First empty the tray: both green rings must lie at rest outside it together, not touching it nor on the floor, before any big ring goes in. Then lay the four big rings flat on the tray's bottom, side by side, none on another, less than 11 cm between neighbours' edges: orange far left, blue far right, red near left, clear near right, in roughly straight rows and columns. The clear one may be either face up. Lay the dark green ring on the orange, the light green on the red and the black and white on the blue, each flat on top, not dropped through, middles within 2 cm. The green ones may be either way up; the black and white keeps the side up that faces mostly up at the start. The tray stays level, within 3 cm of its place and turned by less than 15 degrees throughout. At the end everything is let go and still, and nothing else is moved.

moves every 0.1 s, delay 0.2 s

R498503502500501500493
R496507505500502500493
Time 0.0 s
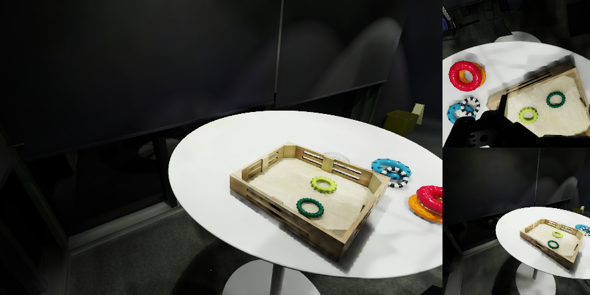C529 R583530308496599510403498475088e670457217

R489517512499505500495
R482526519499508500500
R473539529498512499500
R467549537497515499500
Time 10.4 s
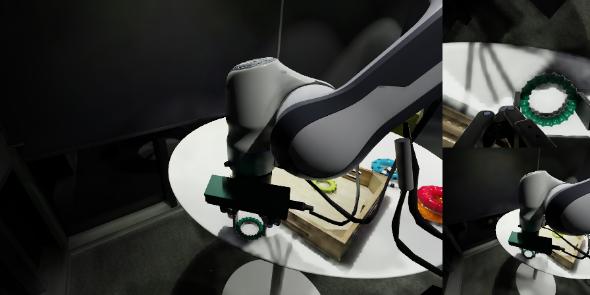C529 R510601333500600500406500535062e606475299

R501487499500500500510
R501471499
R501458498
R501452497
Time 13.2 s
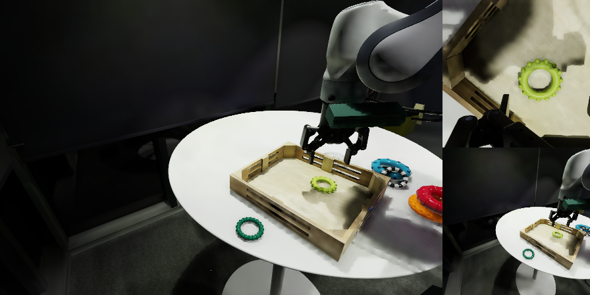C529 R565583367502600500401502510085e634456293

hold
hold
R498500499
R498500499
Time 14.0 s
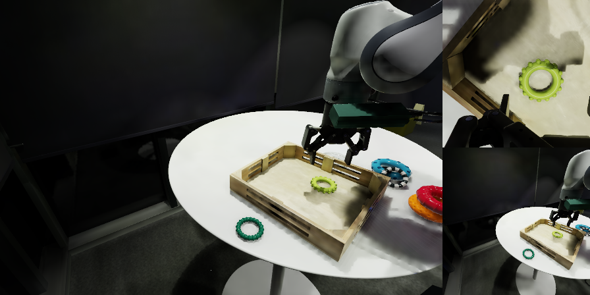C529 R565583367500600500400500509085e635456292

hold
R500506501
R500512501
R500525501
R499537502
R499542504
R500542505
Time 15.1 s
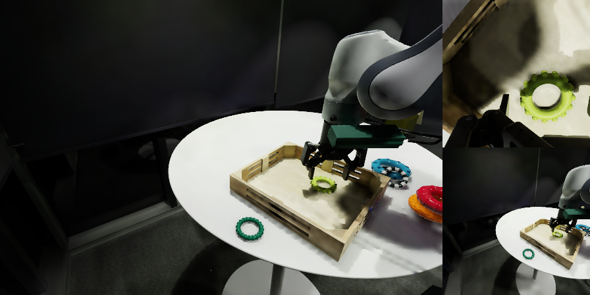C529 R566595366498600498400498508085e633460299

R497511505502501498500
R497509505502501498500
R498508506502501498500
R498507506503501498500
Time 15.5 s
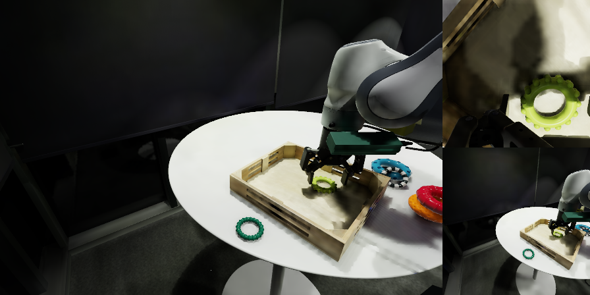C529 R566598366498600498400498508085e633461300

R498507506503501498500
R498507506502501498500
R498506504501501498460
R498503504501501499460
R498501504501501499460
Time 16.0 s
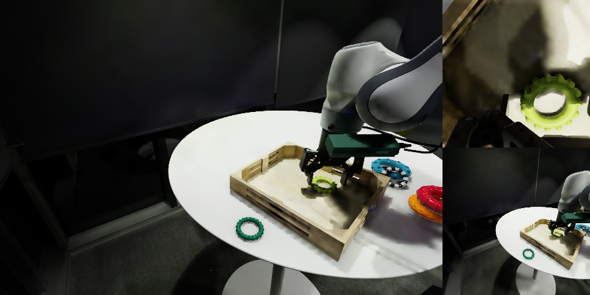C529 R566600366499600499400499509084e632461301

R498499504500500500460
R499499502500500500460
R500500501499500500460
R501499500499500500460
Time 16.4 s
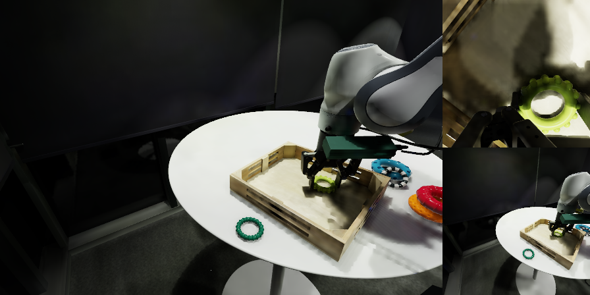C529 R565600367500600500400500510066e631462301

hold
R501499498
R501499498
R502499498
R501499498
R501499498
hold
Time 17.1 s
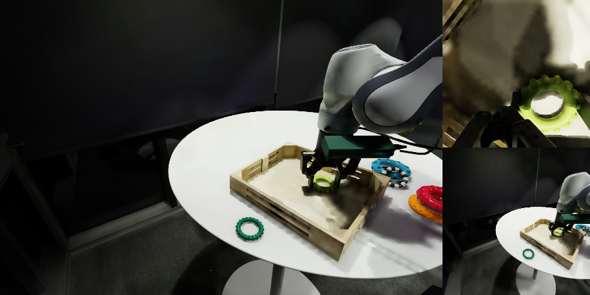C529 R565600367500600500400500510066e631462302

hold
hold
R500494499
R500489499
R500475499
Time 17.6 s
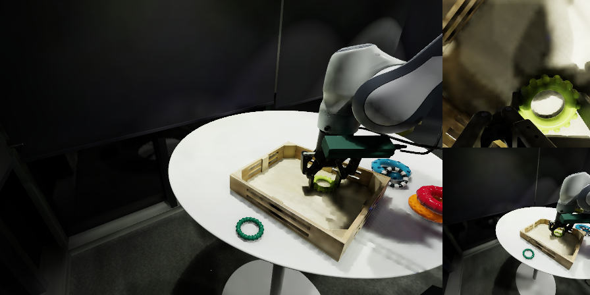C529 R565600367500600500401500510066e631462301

R500461499
R503453496501497500490
R506450493501494500490
R514460484502487500490
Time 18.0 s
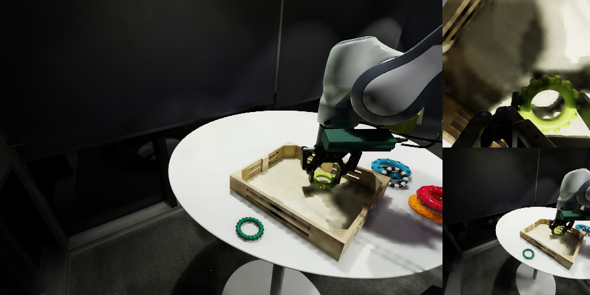C529 R565595367500600499401500510066e632461299

R521470475501482500490
R531484462501473499490
R539492452501467499490
R544496445502462500490
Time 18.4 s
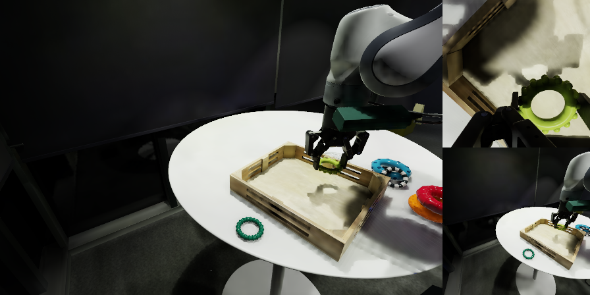C529 R566584365499600499400499498066e635455292

R546496443503459501490
R548496444504458501490
R549495446505458501490
R545496451505462501490
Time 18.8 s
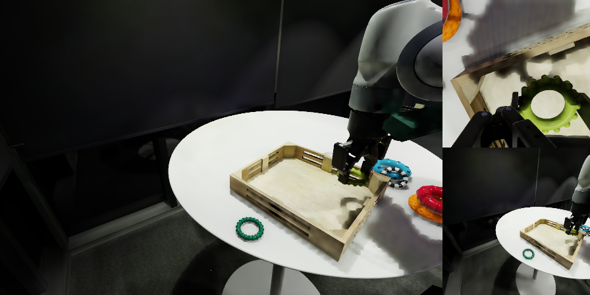C529 R575584350500600495408498461066e639450280

R542496456506465501490
R534504465506472502490
R527512472506477502490
R519522483506485502490
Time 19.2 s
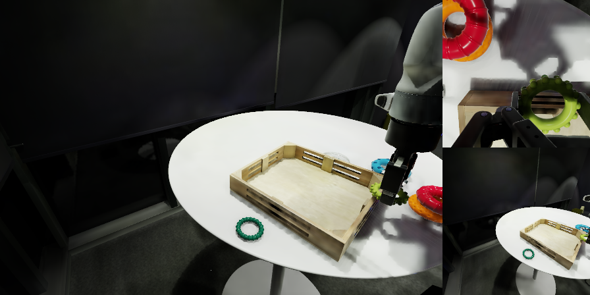C529 R586584336501600495429497430066e642446265

R512530491505491501490
R507531497504495501490
R503531500503497501490
R501527503
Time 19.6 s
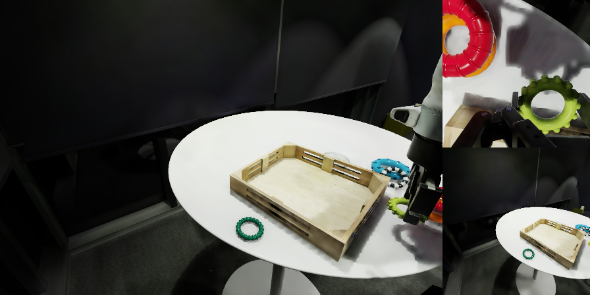C529 R592590330501600498441499420066e643446261

R501524504
R501519505
R500515505503501501490
R500511505503501501490
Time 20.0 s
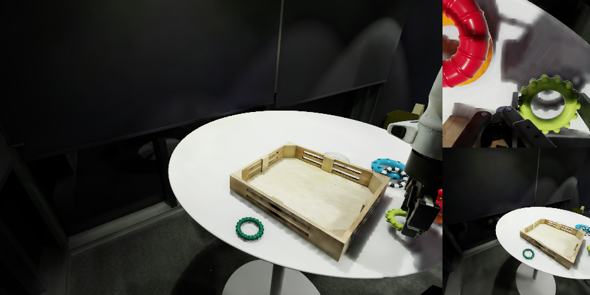C529 R592597329501600498443499418066e641447268

R499509505503501501490
R499506505503501501490
R499504505503502502490
R499502506503502502490
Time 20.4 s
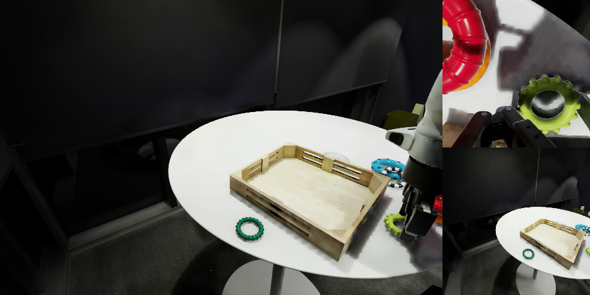C529 R592600329501600498443499418066e641447272

R500501506503502502490
R500501505503501501490
R499501505503501501490
R500502503
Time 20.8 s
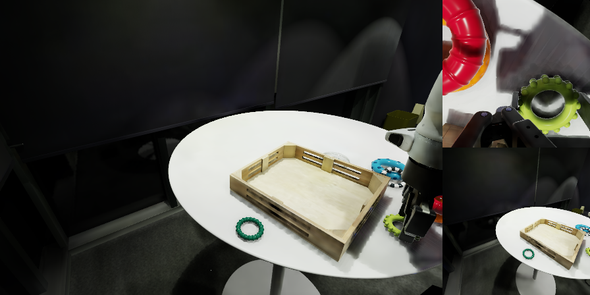C529 R592600329501600498443499418066e641448273

R501502501
R501502499
R501501499
hold
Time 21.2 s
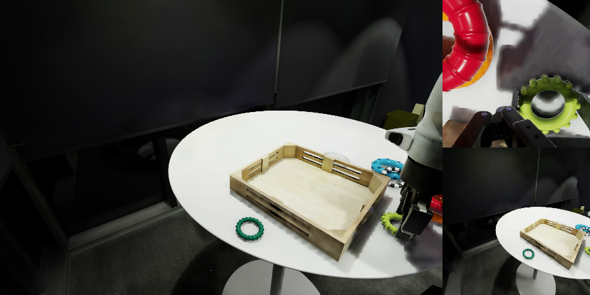C529 R592600330500600500442500418066e641448273

hold
hold
R501500500500500500516
R501500500500500500516
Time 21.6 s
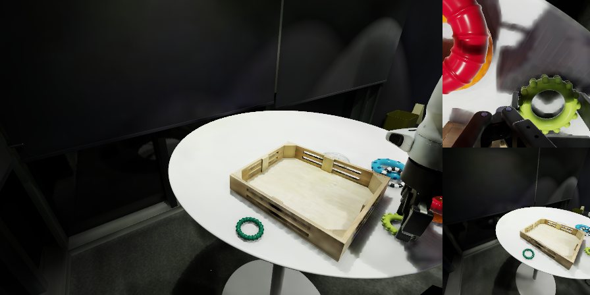C529 R592601330500600500442500418066e641448273

R500494500500500500516
R500488500500500500510
R500473500
R500458499
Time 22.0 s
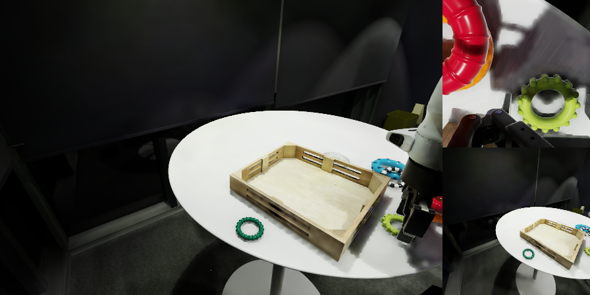C529 R592601330500600500442500418081e641448273

R503449499
R504443499
R516451505500497500471
R527460510499497500471
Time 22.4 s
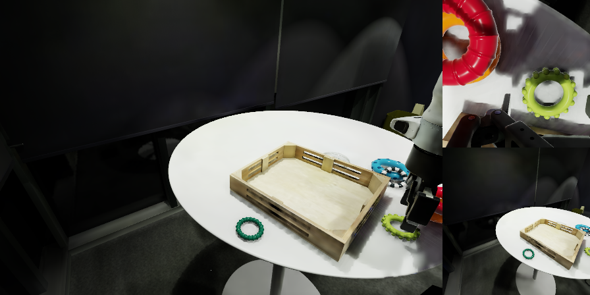C529 R593593332500600501440500420082e643446265

R544475518498498501474
R557488524497498501484
R562496526497498501494
R562500526497498500500
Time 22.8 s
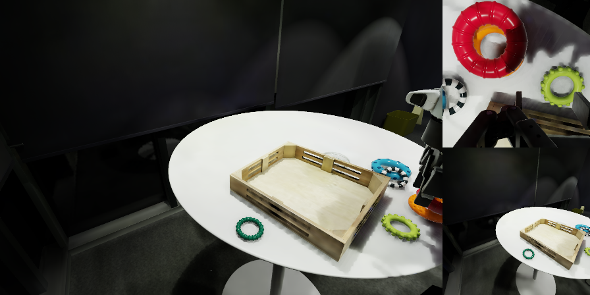C529 R601582337500600502441502420056e647445254

R552500522498497500500
R542501518498497500500
R528501512498496500500
R518501510498496500500
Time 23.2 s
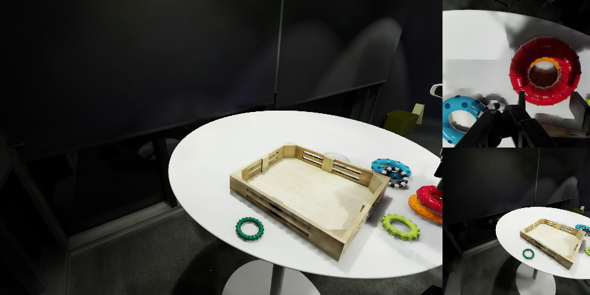C529 R619582345500600502440501420053e649445255

R508500507499496500500
R503500505499497500500
R500499505499497500500
R499499505499497500500
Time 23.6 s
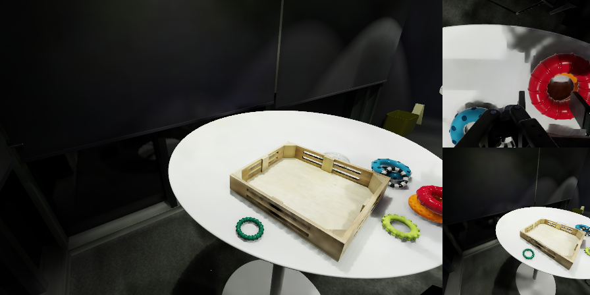C529 R626582347500600501440501420053e650445256

R499499505
R499499505
R499499504
R500500503
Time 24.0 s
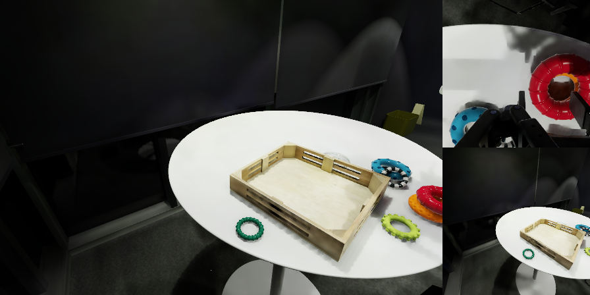C529 R626582347501600501441501419053e650445256

hold
hold
R499499498
R499499498
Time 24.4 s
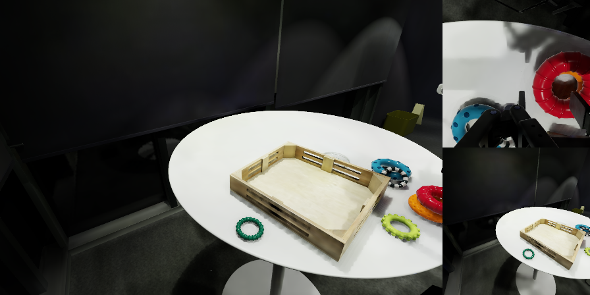C529 R626582348500600501442501418053e650445257

R499499498
R499499498
hold
hold
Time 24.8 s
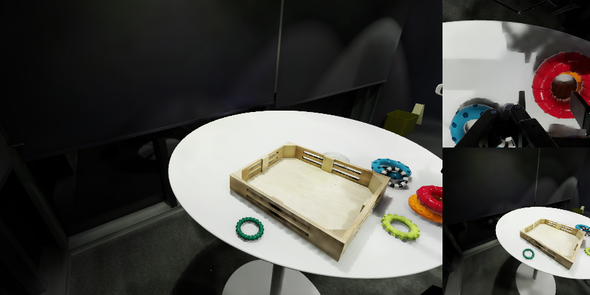C529 R626582348501600500443500418053e650445258

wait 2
R500505499
R499511499
R499520499
R499528500
R499531501
R500530501
R500525501
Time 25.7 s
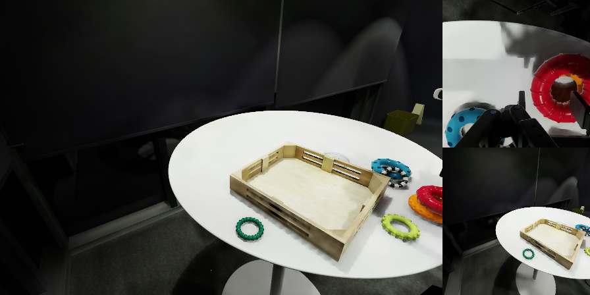C529 R625586348500600499443499418053e649445260

R500519501
R500513501
R500509501
R500506501
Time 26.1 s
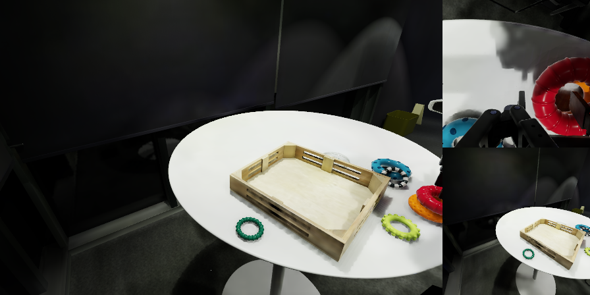C529 R625592348500600498443498418053e649446267

R500505501
R501504501502501500460
R501504501502501500460
R501504500502501500460
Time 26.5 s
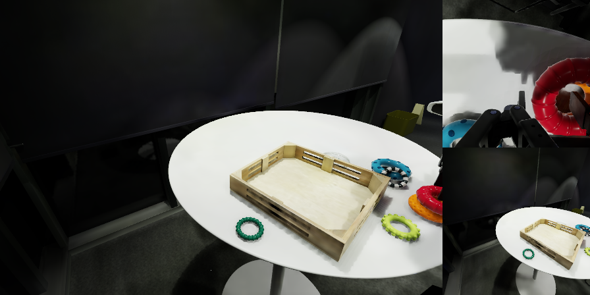C529 R625592348500600498443498418051e649446268

R501504499501501500460
R501503499501501500469
R501503498500500500469
R501502498500500500469
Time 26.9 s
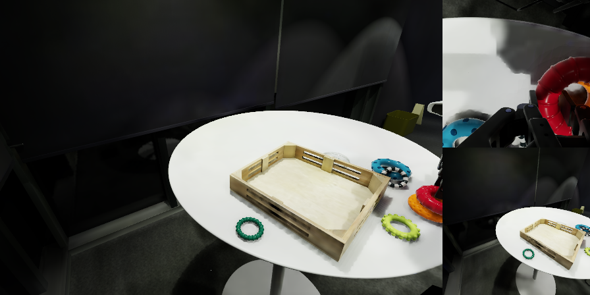C529 R625593348500600500442500418030e649446268

R501502498
R501502497
R501502497
R501502497
R501502497
R501502497
R501502497
R501502497
R501497497
R501492497
R498479497
R495466498
R480457498
R465452498
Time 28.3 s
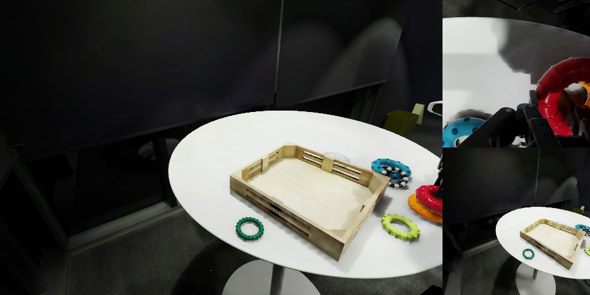C529 R625592348500600500442500418030e649446267

R440458498
R423467498
R410478498
R405486498497500501490
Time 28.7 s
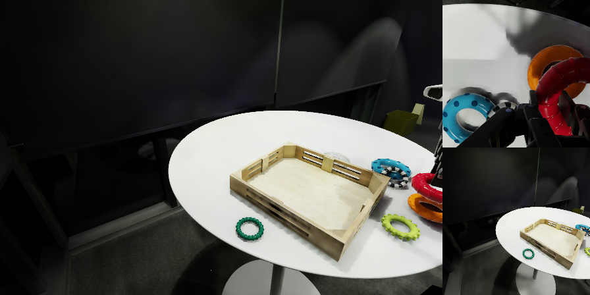C529 R617583349501600502442502418030e648445260

R402493500496501501490
R402497502496501501490
R404500505495500500490
R405502506495500500490
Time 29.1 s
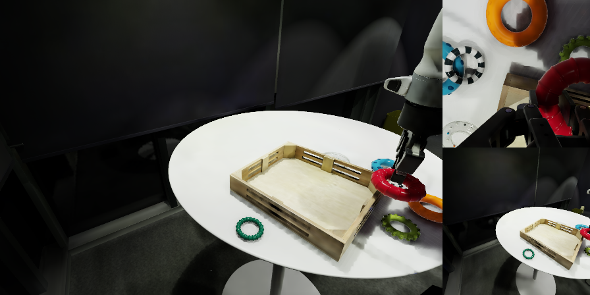C529 R591579348500600504442503418030e644446264

R415510506495500499490
R425518506496501499490
R444527505496501499490
R459533505496500499490
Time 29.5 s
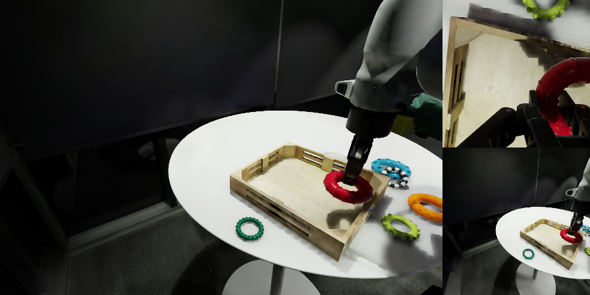C529 R566580348499600503442502418030e638449277

R473531505497500499490
R482528507
R488521507
R491515506
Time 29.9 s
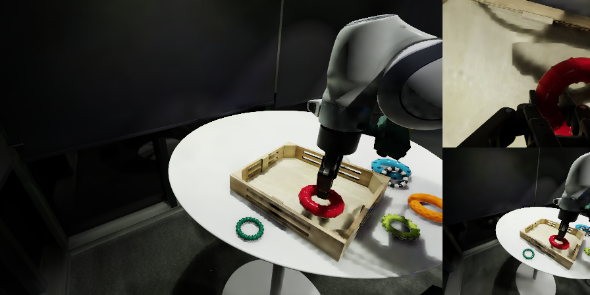C529 R555590347499600500442500419030e632455289

R493509506
R493506505
R494503505
R494501505
